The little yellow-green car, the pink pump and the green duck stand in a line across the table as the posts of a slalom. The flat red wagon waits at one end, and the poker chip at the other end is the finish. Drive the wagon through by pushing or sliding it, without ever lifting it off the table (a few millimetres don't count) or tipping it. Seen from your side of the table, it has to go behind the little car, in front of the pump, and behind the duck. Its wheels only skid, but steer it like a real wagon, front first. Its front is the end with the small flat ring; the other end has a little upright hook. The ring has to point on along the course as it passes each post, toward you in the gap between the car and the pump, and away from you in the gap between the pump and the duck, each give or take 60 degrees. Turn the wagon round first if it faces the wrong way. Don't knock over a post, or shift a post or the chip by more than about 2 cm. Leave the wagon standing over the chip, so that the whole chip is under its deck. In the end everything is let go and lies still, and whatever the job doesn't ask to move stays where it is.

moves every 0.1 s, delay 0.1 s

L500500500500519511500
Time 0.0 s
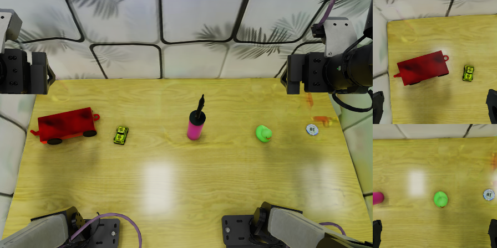C566 R562600322499589546600499505090 L427599318501588548600500499090

L500500500500538522500
L500500500500554530500
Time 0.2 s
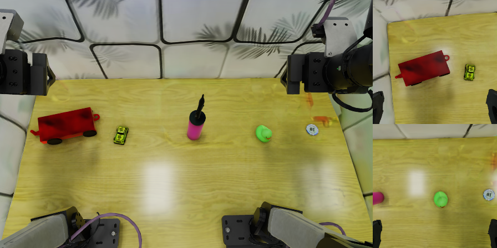C566 R562600322499589546600499505090 L427599318501588548600504492090

L500500500500562535500
L498510501496551528500
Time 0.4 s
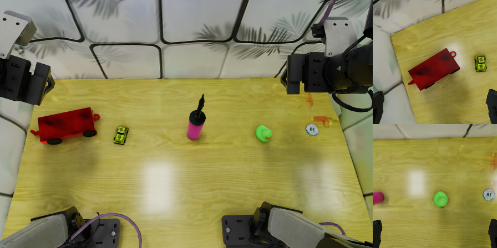C566 R562600322499589546600499505090 L427599318501588548593517468090

L496519502492538520500
L494534504488527513500
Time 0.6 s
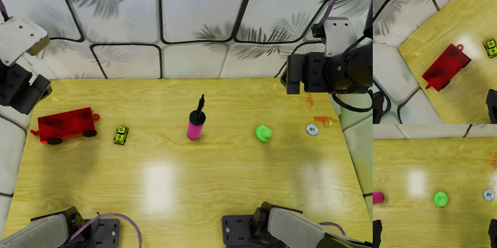C566 R562600322499589546600499505090 L427600318500588547579529446090

L492544505486521509500
L493536504489515506500
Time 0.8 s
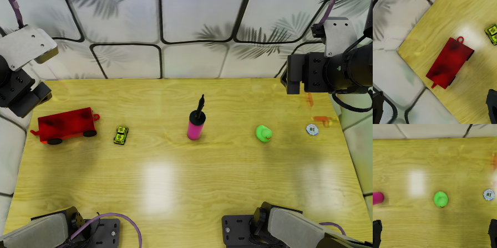C566 R562600322499589546600499505090 L426605319501591541569529434090

L492534505491513506500
L492534506492513505500
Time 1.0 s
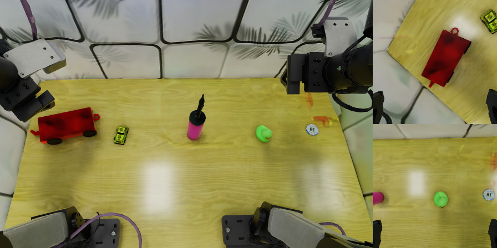C566 R562600322499589546600499505090 L425612319501594534564526427090

L494530504493510504500
L493535504491510504500
